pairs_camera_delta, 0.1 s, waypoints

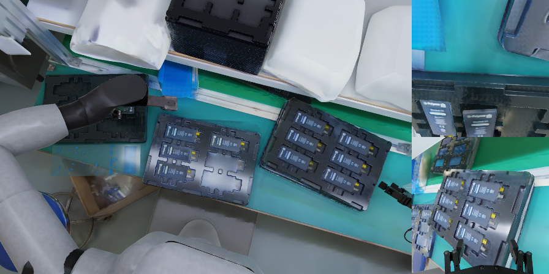R 515 141 865, -49 -49 72, 77 15 62, 71. L -292 -97 994, -40 4 92, 1 100 -4, 42. Camera 998, 0 -19 -98

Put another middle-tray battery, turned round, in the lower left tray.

R: position x=+0 y=+0 z=+0 rotation rx=-0.1 ry=+0.0 rz=-0.6 | L: position x=-1 y=-2 z=+4 rotation rx=+0.8 ry=-0.8 rz=-0.2 grip=+13
